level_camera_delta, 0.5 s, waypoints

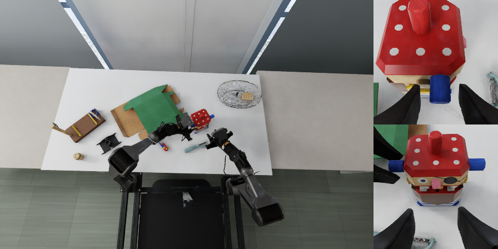R 173 935 263, -39 65 66, 87 2 49, 46. L 55 977 319, 63 70 34, 46 1 -89, 42. Camera 1108, 3 95 32, 100 -3 0

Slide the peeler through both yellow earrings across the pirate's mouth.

R500500499500500500499 L472477477503500504501
